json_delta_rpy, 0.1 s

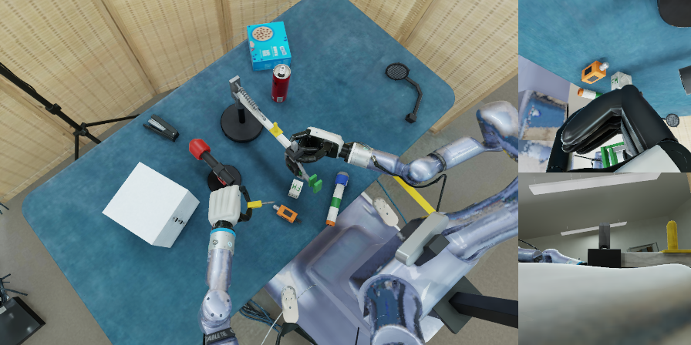R 384 18 210, 17 87 46, 98 -7 -21, 19, tips -21 96 109, -42 110 137, -31 76 72, -48 78 65, -63 79 55. L 372 183 130, -35 -62 -70, 87 -50 0, 15, tips 8 96 109, 30 110 137, 29 79 84, 44 75 72, 59 76 62. Camera 242 261 920, 22 -19 -96, -65 -76 0

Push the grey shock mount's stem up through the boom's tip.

{"right": {"position": {"x": 0.1, "y": -0.1, "z": 0.9}, "grip": 0.00}, "left": {"grip": 0.00}}
